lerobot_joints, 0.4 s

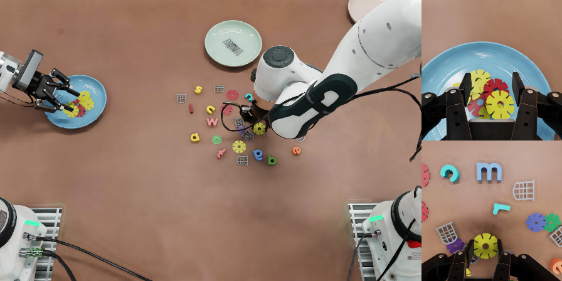R joints 32 19 14 -141 -13 159 72, 315 -172 29, 0 0 -100, -26 -97 0, 38. L joints 60 38 -48 -139 -31 135 143, 397 410 56, -19 -79 -59, -97 23 0, 53. Camera -214 -5 1083, 42 -1 -91, -2 -100 0
{"right_j1.pos": 32.0, "right_j2.pos": 19.4, "right_j3.pos": 14.0, "right_j4.pos": -141.5, "right_j5.pos": -13.3, "right_j6.pos": 159.4, "right_j7.pos": 72.4, "right_grip.pos": 44, "left_j1.pos": 59.7, "left_j2.pos": 37.6, "left_j3.pos": -47.5, "left_j4.pos": -138.8, "left_j5.pos": -30.6, "left_j6.pos": 134.7, "left_j7.pos": 142.7, "left_grip.pos": 60}

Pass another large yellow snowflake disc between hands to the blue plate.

{"right_j1.pos": 30.2, "right_j2.pos": 15.8, "right_j3.pos": 19.2, "right_j4.pos": -136.0, "right_j5.pos": -6.9, "right_j6.pos": 154.5, "right_j7.pos": 69.5, "right_grip.pos": 0, "left_j1.pos": 61.6, "left_j2.pos": 32.8, "left_j3.pos": -56.2, "left_j4.pos": -142.2, "left_j5.pos": -38.4, "left_j6.pos": 134.2, "left_j7.pos": 140.8, "left_grip.pos": 79}
